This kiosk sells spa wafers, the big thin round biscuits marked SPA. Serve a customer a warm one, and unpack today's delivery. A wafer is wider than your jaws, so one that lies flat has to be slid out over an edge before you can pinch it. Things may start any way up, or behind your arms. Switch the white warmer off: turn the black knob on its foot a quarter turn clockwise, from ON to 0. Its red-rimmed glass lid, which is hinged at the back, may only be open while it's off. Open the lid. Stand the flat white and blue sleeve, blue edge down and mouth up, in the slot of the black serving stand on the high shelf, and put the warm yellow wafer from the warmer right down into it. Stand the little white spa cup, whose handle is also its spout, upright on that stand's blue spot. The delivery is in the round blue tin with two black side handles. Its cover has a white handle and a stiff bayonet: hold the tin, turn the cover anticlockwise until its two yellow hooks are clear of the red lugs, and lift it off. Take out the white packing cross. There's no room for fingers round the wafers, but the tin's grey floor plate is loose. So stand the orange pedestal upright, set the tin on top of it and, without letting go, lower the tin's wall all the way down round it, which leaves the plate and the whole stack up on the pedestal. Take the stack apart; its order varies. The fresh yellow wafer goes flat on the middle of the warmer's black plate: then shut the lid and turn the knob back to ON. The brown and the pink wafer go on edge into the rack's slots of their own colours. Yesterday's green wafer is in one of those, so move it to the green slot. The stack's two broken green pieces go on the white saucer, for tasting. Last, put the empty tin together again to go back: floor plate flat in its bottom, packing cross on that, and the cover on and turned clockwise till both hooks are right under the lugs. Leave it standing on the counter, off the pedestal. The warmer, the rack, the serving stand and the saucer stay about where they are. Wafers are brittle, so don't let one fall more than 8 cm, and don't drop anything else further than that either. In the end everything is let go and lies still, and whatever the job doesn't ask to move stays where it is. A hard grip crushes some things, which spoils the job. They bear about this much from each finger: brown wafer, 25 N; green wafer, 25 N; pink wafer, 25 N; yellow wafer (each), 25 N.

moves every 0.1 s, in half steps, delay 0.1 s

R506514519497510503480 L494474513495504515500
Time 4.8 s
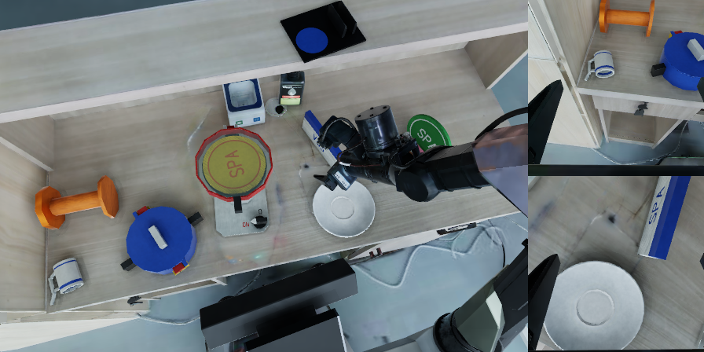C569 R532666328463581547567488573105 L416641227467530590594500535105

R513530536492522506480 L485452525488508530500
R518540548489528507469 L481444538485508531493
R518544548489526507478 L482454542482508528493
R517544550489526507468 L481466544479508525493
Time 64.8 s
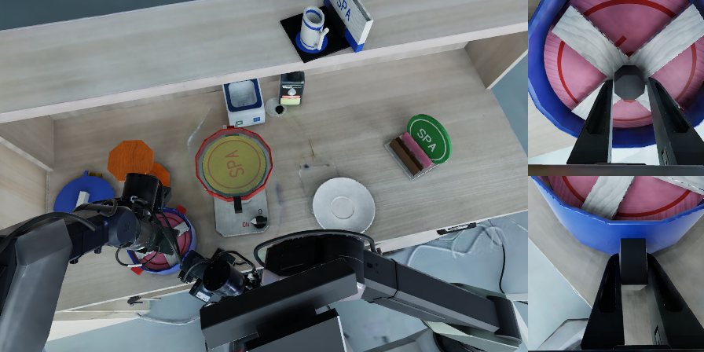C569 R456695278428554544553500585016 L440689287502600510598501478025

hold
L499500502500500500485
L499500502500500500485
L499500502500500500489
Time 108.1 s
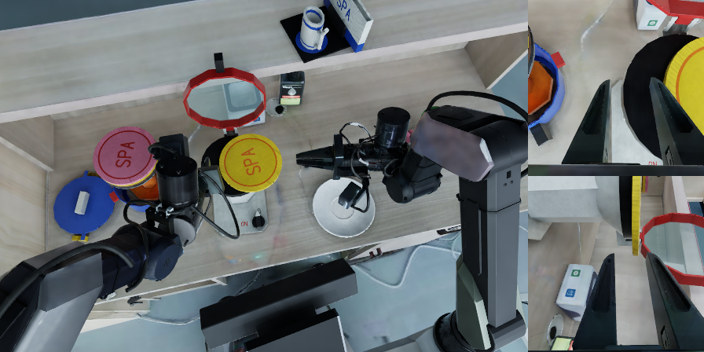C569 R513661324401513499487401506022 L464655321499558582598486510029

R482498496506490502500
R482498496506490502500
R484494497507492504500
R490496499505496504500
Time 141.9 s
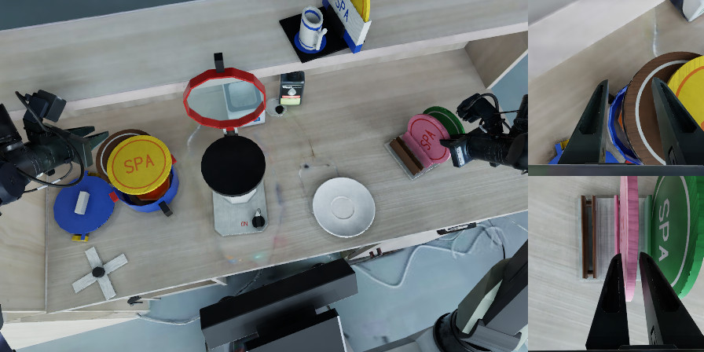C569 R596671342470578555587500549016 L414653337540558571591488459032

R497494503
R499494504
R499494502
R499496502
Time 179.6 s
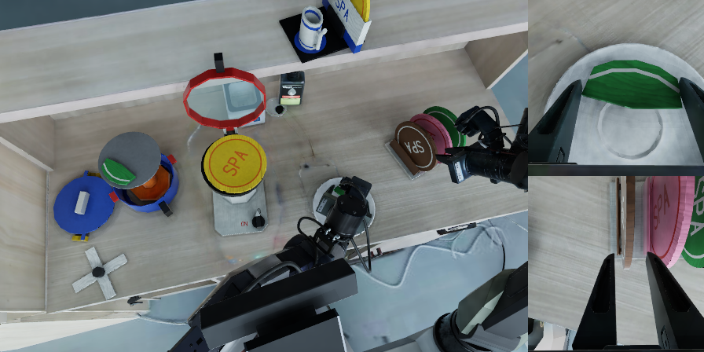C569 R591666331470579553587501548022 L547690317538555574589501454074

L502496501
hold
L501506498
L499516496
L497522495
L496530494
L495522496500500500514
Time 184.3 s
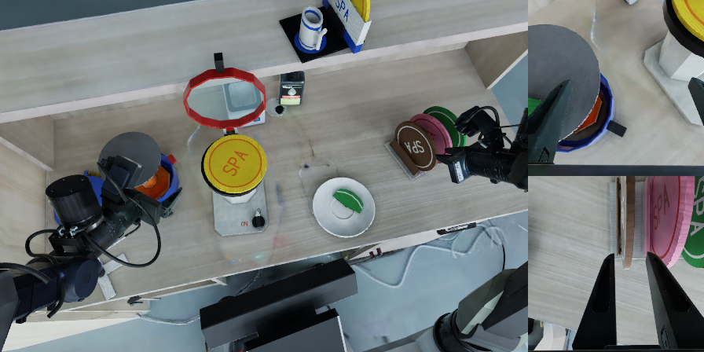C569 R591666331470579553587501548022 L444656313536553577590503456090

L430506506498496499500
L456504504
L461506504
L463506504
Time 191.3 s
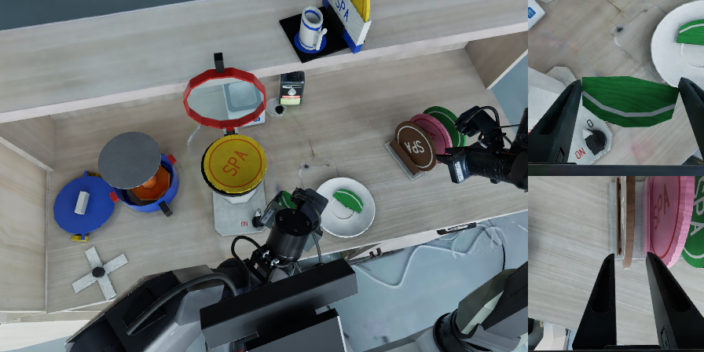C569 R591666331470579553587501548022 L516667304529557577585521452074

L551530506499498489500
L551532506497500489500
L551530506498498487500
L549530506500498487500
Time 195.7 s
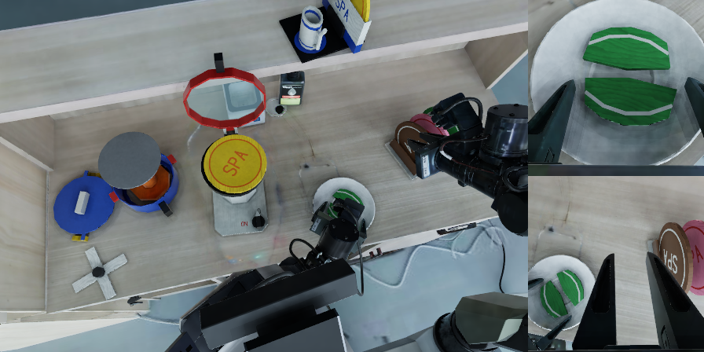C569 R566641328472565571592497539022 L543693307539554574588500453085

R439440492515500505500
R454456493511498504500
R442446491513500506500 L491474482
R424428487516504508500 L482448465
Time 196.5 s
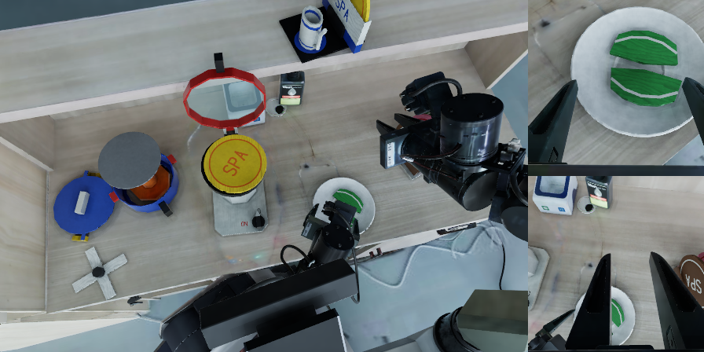C569 R543618326473555579595500532028 L535685303532554578592502461081

R443496513502502501500 L448498493499478504495
R434502516502502501500 L440490497501476503492
R431502517504502501500 L439488499501476503494
R433504518506504500500 L437494498501474503491
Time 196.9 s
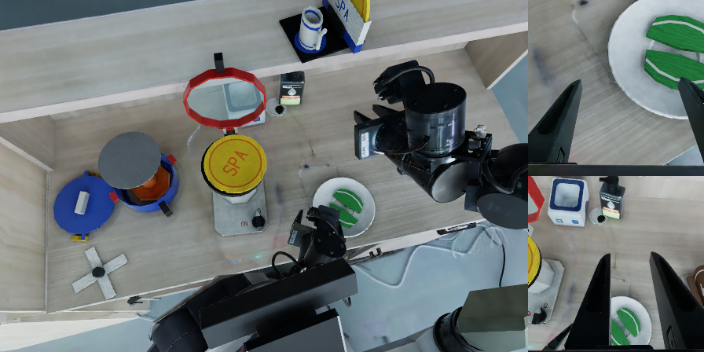C569 R535617328475553581596500530028 L526685302520555581596504474073

R431504517506504500500 L437496498501474503494
R431506517504502501500 L438496496499476502492
R431504517504502501500 L437496498500476500494
R434504516504504501500 L437494500503474499492
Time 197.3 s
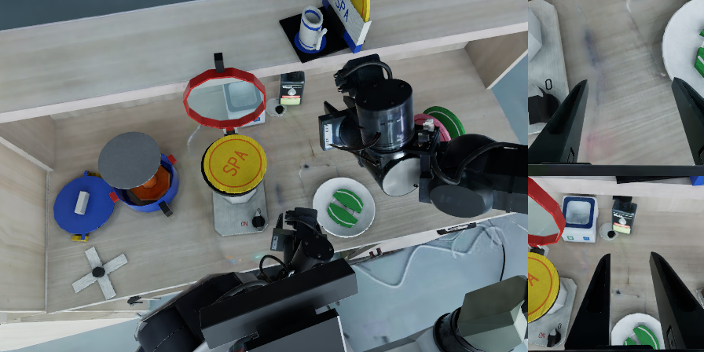C569 R523616332478549584597500526028 L513684301504555584600505492062

R432504515506504502500 L437498500501474496494
R431506517506504500500 L437500498499474496491
R431506517504504499500 L437498500501474496494
R432506515504504499500 L437498500502474494492
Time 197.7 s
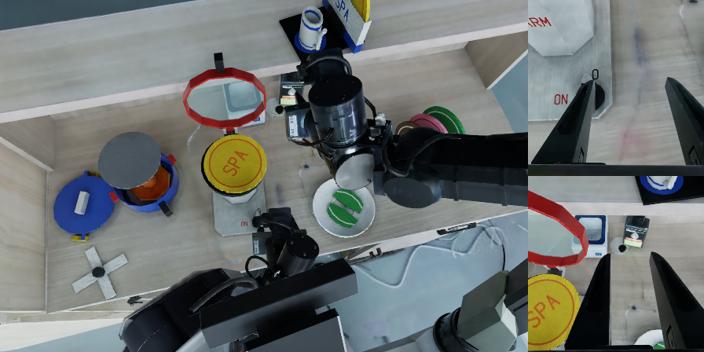C569 R512616336481545587598500522028 L501683301490554584599501510052

R432504515506504502500 L437500500500474494494
R432506515506504502500 L436500502499476496493
R432506515506504500500 L436500502501478496495
R430506514506502500500 L436504502501480496494
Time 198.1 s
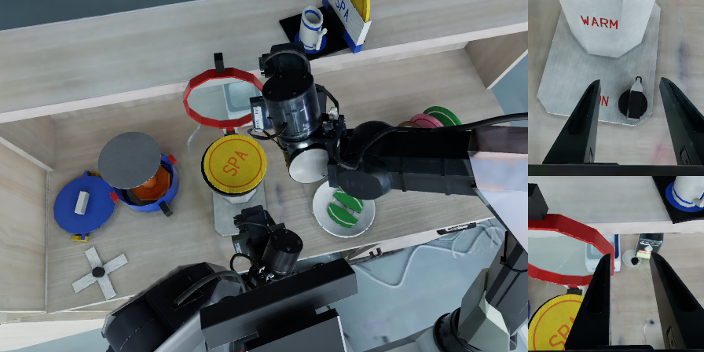C569 R501615339484541590598501517028 L489683301479554582596496527043

R430506514506504500500 L436508502499480497500
R432506515504504501500 L436506502499480497500
R432508515504504501500 L436504502500482500500
R434508516506504500500 L436508502499484502500
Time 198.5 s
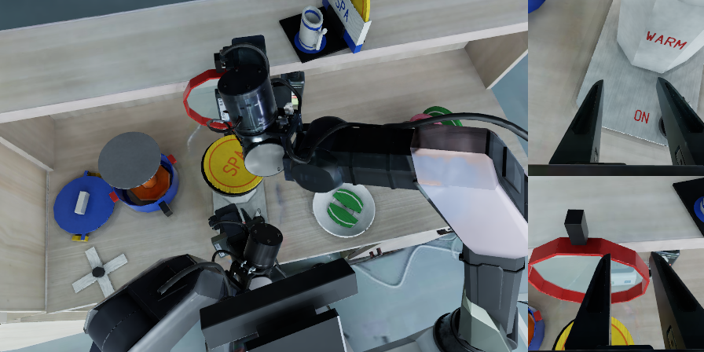C569 R489614343487537592599502514028 L477684302469554578591494540039

R430508513506504500500 L436510502499486502500
R454512506 L435510504499486502500
R477514499 L437510504499486504500
R492510497 L437510504499488504500
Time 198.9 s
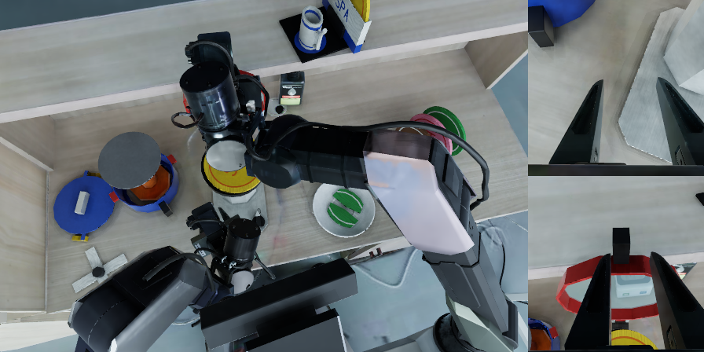C569 R479614346489533594599502511028 L465687302461554574587496549039

R497502497 L438510502499488504500
L460506501499492502500
L466506501499494502500
L466504501499494502500
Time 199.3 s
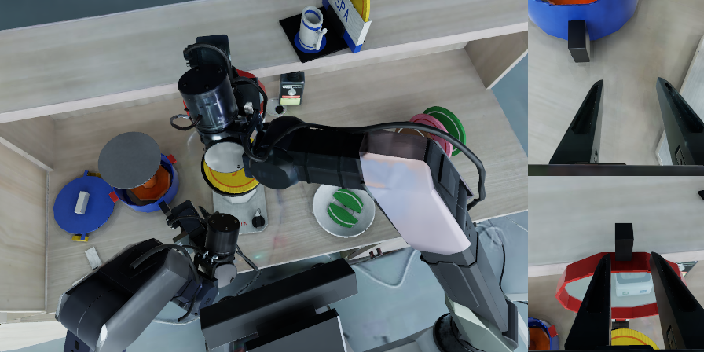C569 R479615346489534594599501511028 L455688303455554571583497555039

L464506501497494503500
L476504502
L480502502499498502500
L483502501499496502500
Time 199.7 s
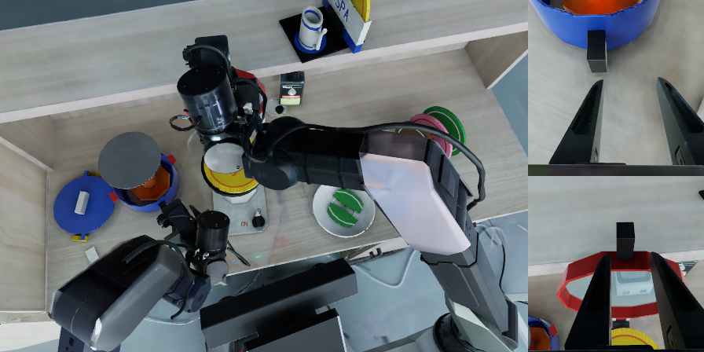C569 R479615345489534593599501512028 L449689304452554569582499558039

L479504499
L483504501
L483504501500496500500
L483504501
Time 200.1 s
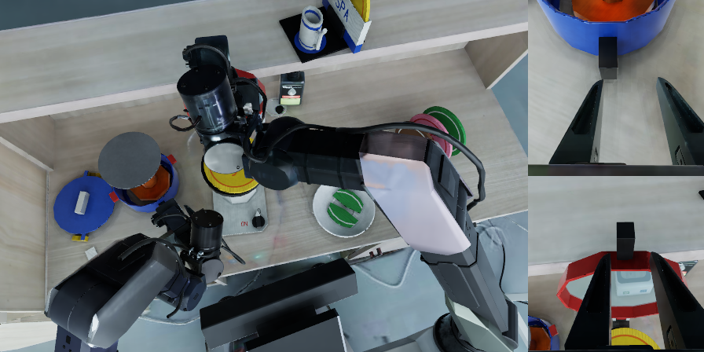C569 R479615345489534593599501512028 L446690304450554568580499559039

L484504499499498502500
L490502499
L496502499
hold
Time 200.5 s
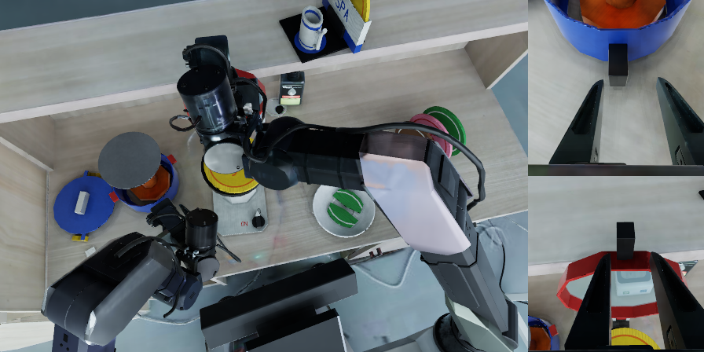C569 R479615345489534593599501512028 L444690304449553568580499561039

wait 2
L484512505499498502494
L468520513499498502494
L464526520
L470524526
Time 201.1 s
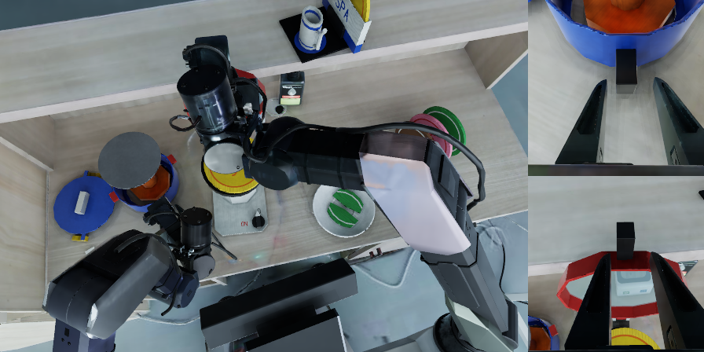C569 R479615345489534593599501512028 L440692305448553567579500561034

L485514518501500498482
L495504509501500498482
L499498502500500500490
hold
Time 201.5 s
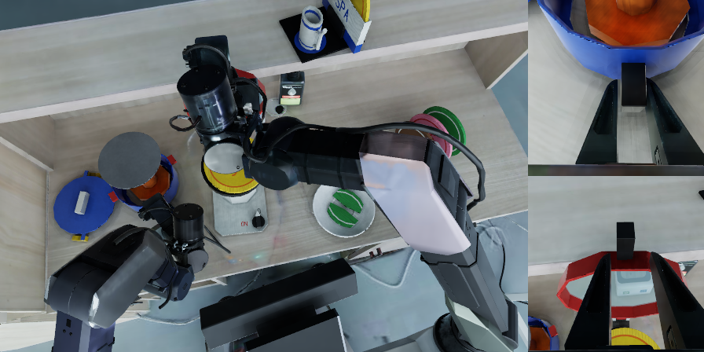C569 R479615345489534593599501512028 L437695308449554567579500561017

hold
hold
hold
L501498503500500500484
L501498503500500500484
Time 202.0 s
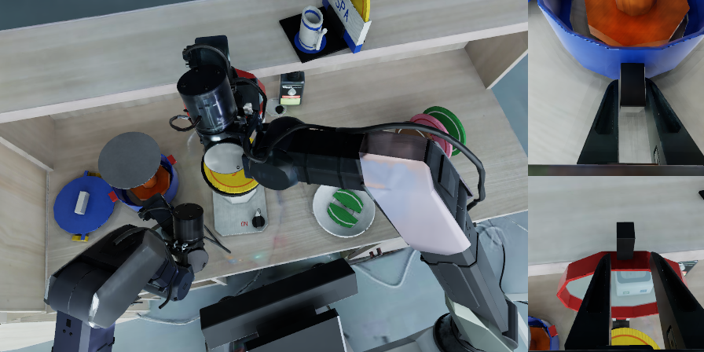C569 R479615345489534593599501512028 L437695308449554567579500561016

L502498501502500501484
hold
hold
hold
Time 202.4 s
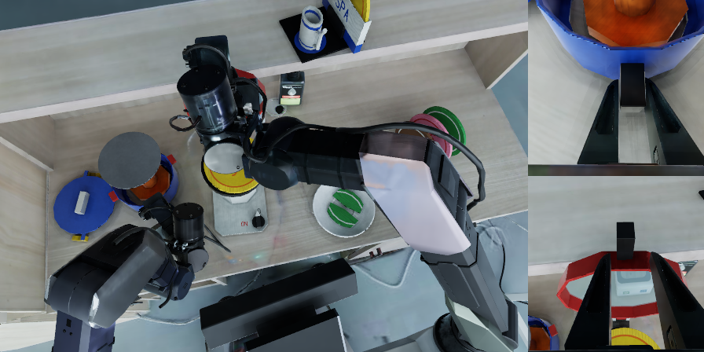C569 R479615345489534593599501512028 L437695308449554567579500561016

hold
L500474500
L500448500
L499428502
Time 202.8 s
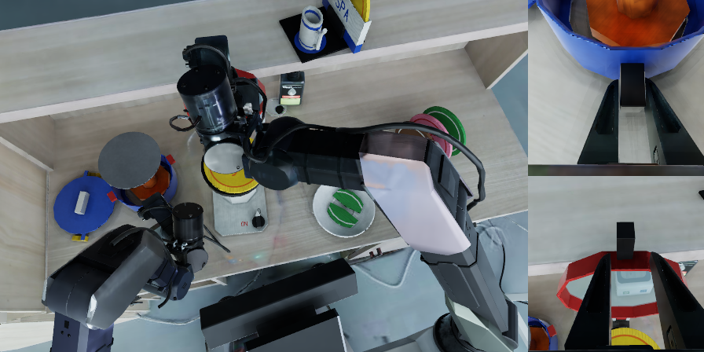C569 R479615345489534593599501512028 L437693308448554566579502561016

L501424503
L501428503
L504430501
L503454503
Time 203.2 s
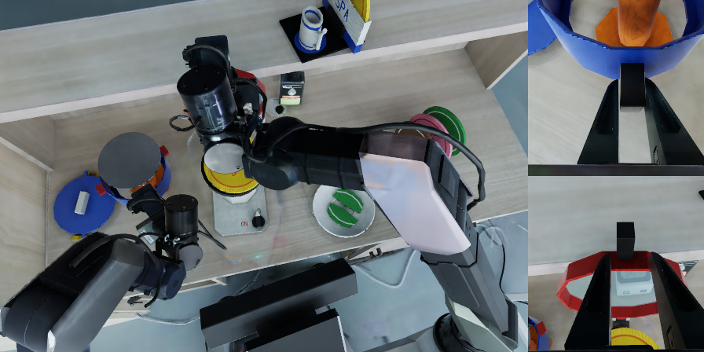C569 R479615345489534593599501512028 L436680307448554566579502561016

L505480504
hold
hold
hold
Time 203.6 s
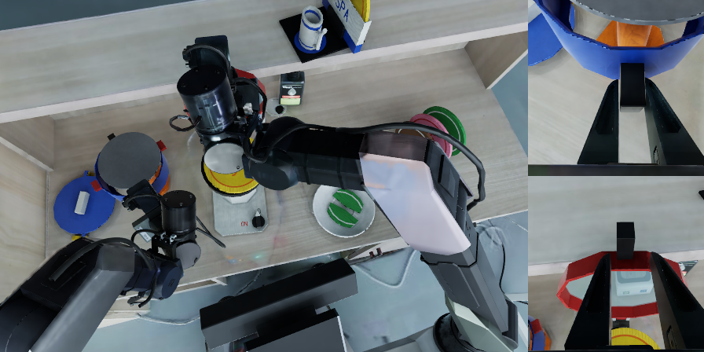C569 R479615345489534593599501512028 L436676308448554567579501561016

hold
hold
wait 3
L502498501
L505498504
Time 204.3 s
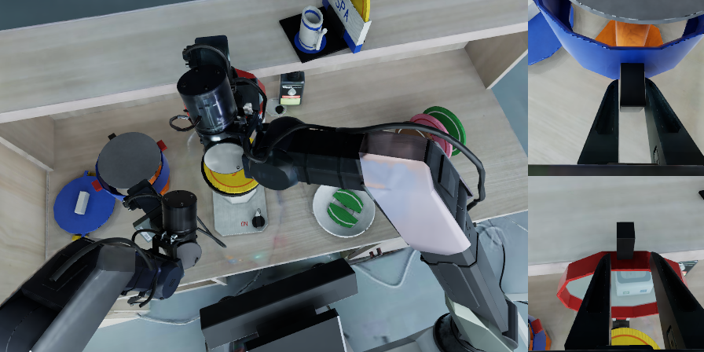C569 R479615345489534593599501512028 L437676308448554567579501561016

L507498504
L507500504
L504484501
L502468501
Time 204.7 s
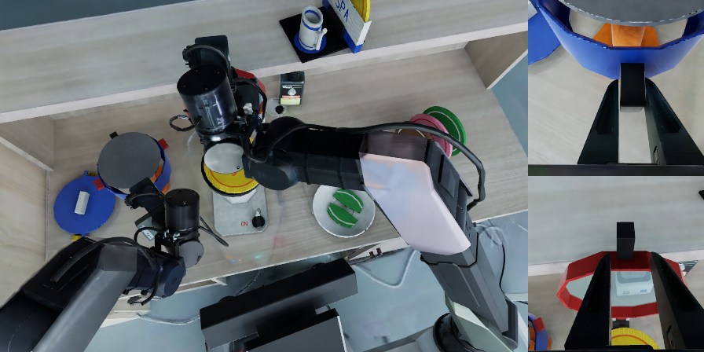C569 R479615345489534593599501512028 L438675308448554567579501561016

L501446503
L501438504
L501434503
L499434502
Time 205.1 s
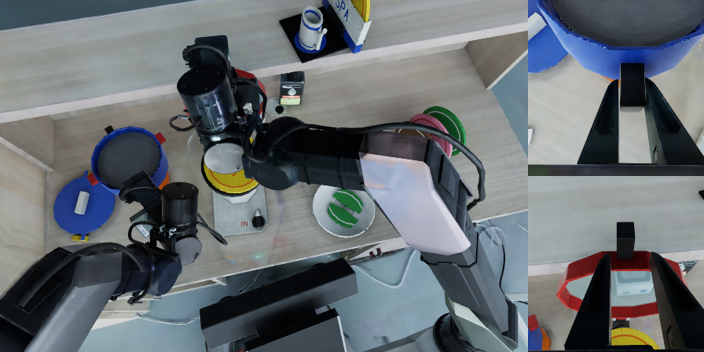C569 R479615345489534593599501512028 L438666308448554566579502561016

L501432496
L501432490501498498490
L507452466503492499490
L514472446504488499490
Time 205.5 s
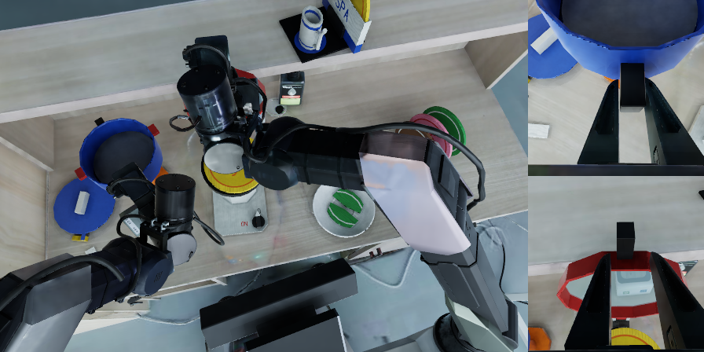C569 R479615345489534593599501512028 L438655306447554565578501563016

L518492432500492500490
L518498428496492501490
L513494429497490501490
L515490431499492504490
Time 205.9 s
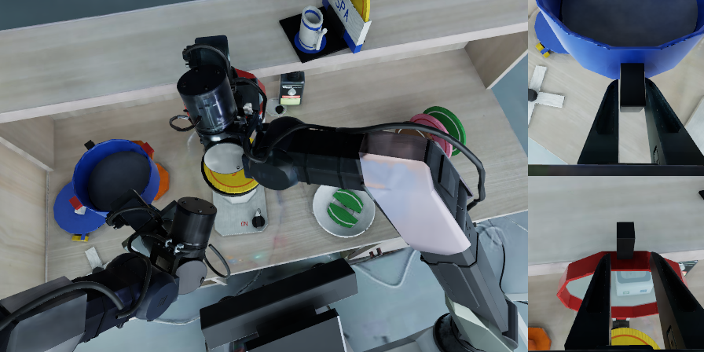C569 R479615345489534593599501512028 L441653293442554561572499569016

L518500432499492504490
L520508435497492503490
L523530451497496503490
L525548464496500505490
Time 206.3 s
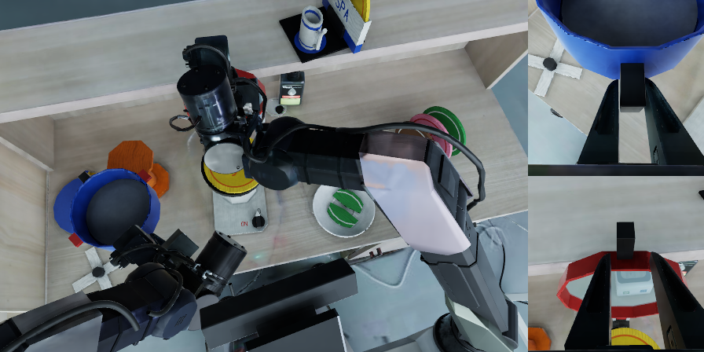C569 R479615345489534593599501512028 L445654280438554556566498575016

L522562473496500505490
L518570479494502506490
L513572487
L511570491
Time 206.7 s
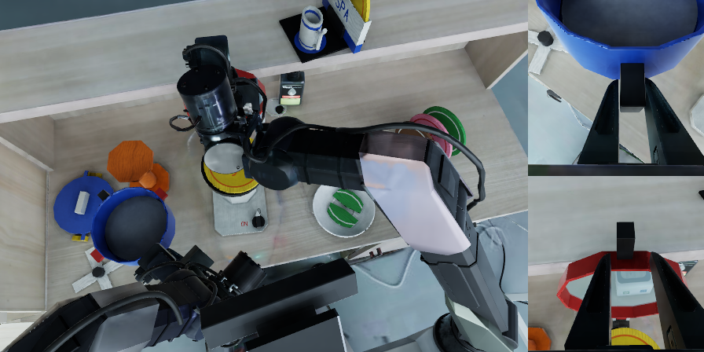C569 R479615345489534593599501512028 L450665276437555555566499575016

L509572492
L508572494499504504490
R494506517 L508574496
R489510534 L506572496
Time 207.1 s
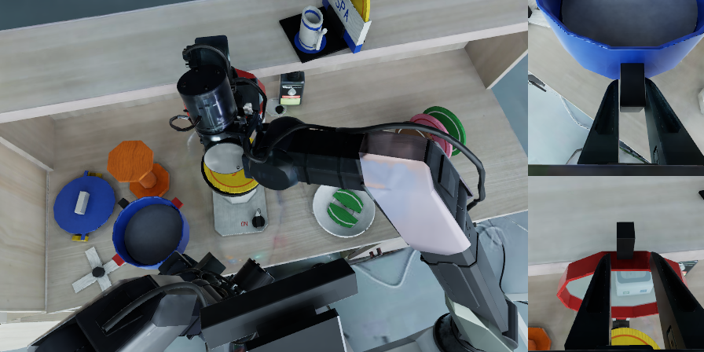C569 R479615345488534594599502512028 L454679276439555557567498574016

R489516540 L501566496496500505490
R494524542 L499558496
R498518525499502497483 L495548496
R501510511499502497483 L493544496
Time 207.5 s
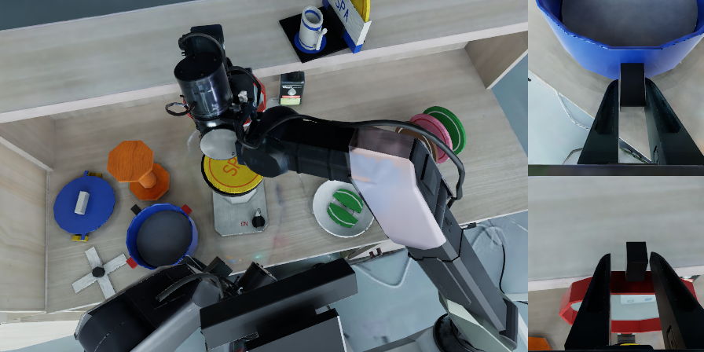C569 R477616351488533593599502512024 L456691276439554557567498574016

R501504504501502498490 L492526497497500503514
R497504501 L492510497
R497504501 L494502498
R497504501 L495504496497500501491
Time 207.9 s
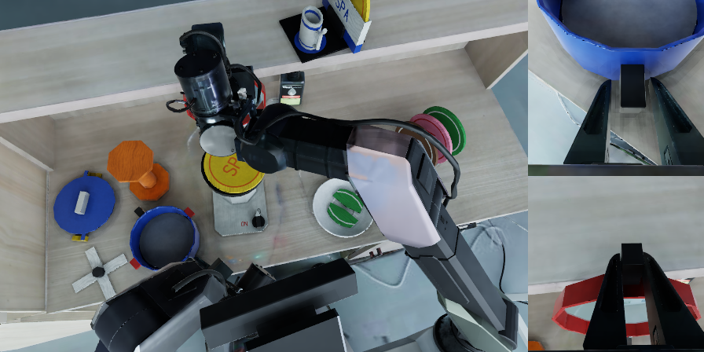C569 R477617352490534594599501511014 L456695275438554557568499574028

R499504502500500500507 L495504496497500501489
R499504502 L495504496497500501493
L495504496
L497502497
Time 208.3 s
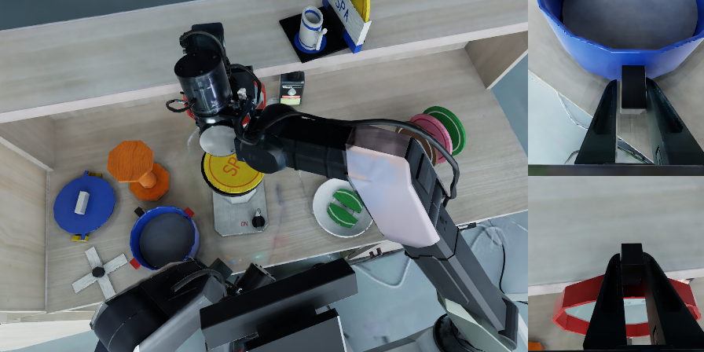C569 R477617353490533594599501510014 L455695275438554557567499574019

hold
hold
R502498469 L498502499500500500518
R505496441 L498502499500500500518
R508500418 L500500500500500500510
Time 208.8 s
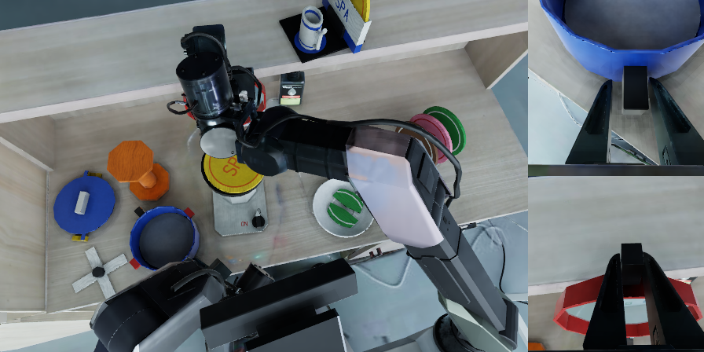C569 R478616350490533594599502510014 L455695275438554557567500574030

R509504417
R510510419 L518482485
R510516421 L534466467
R508518431 L516446476494510498500
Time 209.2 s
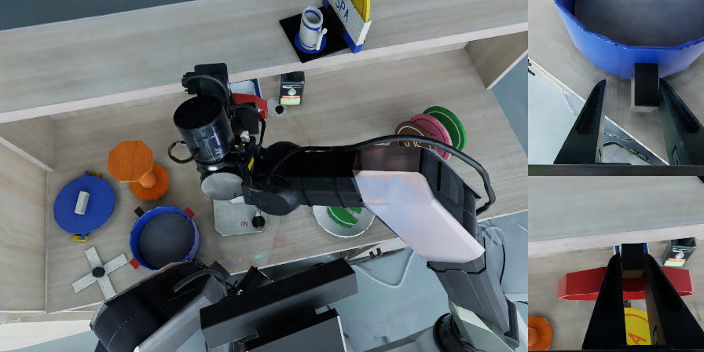C569 R479618336491533594600502509014 L455694272437554555566500575035

R506518443 L482440492489516494500
R506518451 L453436497491510490500
R503512465 L461456496496504494500
R504516463 L464460494493504496500
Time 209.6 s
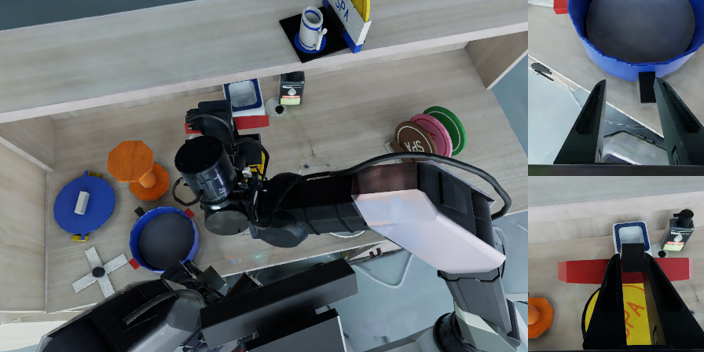C569 R480622326491533594600502509014 L453683270444560557573503569035

R506522458 L456456492487510494500
R506526451 L451444496490508492500
R505534449 L442458502485502487500
R506542443 L435476506479502482500
